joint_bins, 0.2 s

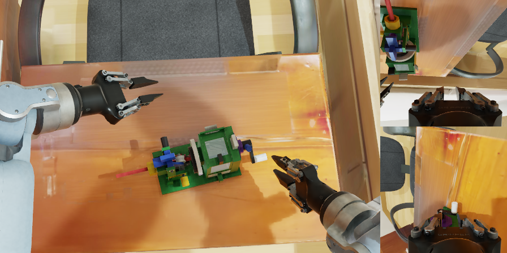R joints 25 54 -141 113 -147 16 -56, 340 -181 97, 62 39 -69, -70 -14 -70, 30. L joints 53 -78 -28 -96 -157 -16 -74, 471 42 192, 33 -76 -57, 94 33 10, 24. Camera 102 -2 1099, 31 -2 -95, -5 -100 0

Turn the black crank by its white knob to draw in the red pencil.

124 132 127 123 132 125 124 74 128 128 128 128 128 128 128 59
